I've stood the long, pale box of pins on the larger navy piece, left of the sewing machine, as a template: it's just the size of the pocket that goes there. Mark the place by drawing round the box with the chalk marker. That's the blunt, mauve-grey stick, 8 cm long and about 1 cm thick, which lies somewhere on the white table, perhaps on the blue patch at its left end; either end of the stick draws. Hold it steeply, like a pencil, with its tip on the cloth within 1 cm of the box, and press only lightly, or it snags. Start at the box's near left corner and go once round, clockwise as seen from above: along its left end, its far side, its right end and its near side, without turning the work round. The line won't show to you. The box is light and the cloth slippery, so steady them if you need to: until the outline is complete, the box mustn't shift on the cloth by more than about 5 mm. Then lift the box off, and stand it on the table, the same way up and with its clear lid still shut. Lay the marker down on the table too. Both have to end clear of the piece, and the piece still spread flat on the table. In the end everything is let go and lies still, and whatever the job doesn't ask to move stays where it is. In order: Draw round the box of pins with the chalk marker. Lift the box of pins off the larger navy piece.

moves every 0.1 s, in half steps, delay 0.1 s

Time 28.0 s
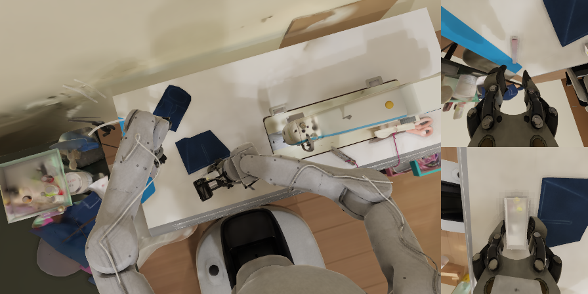C586 R494780240462591481456500590047e592707231 L442766253486593466593500463030e442671205

hold
hold
R498500501500500500518
R498500501500500500518
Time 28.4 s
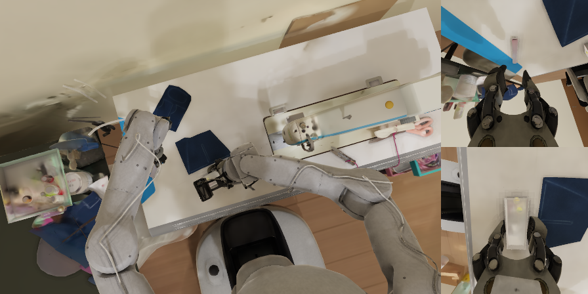C586 R494780240462591481456500590050e592707230 L442766253486593466593500463030e442671205

R500500500500500500514
hold
hold
hold
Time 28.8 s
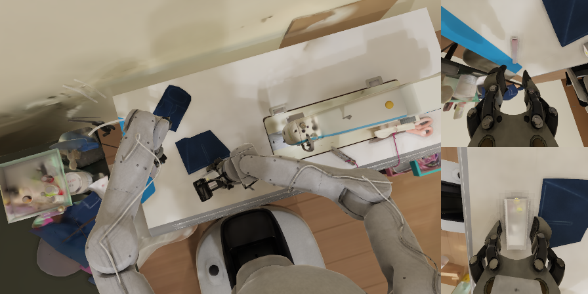C586 R494780240462591481456500590063e593707231 L442766253486593466593500463030e442671205

hold
R505484504
R507468505
R511440508
R513420511
R508432511
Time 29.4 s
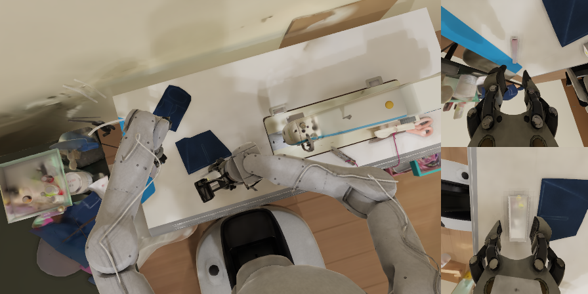C586 R496771240463591480455502590063e595705232 L442765253486593466593500463030e442671205

R504454511
R503480505
R500490504
R499496503
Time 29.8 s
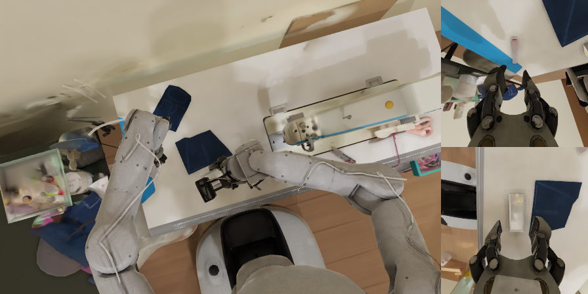C586 R497765241462591481455501590063e597704234 L442765253486593466593500463030e442671205

hold
hold
hold
hold
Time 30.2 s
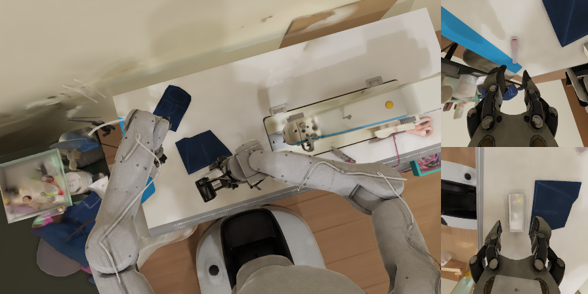C586 R497765241462591481456501590063e597703234 L442765253486593466593500463030e442671205

hold
hold
hold
hold
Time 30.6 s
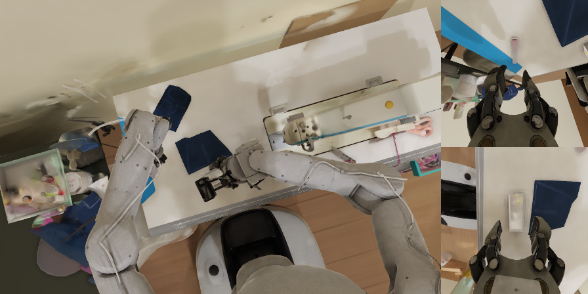C586 R497765241462591481456500590063e597703234 L442765253486593466593500463030e442671205

hold
hold
hold
hold
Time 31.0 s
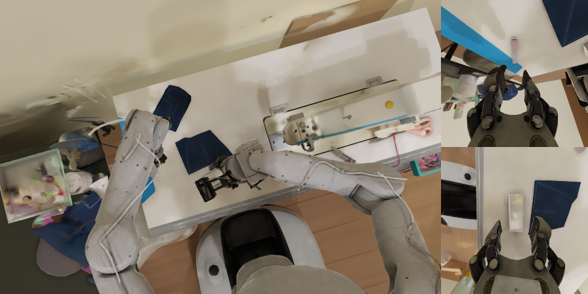C586 R497765241462591481456500590063e597703234 L442765253486593466593500463030e442671205

done
